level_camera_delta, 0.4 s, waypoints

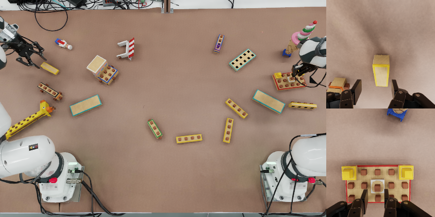R 688 958 548, -1 100 2, 99 1 14, 31. L -689 975 639, 41 87 -26, 47 4 88, 56. Camera 1038, -1 94 35, 100 1 0

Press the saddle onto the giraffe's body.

R500500500500500500499 L503502505503499496501
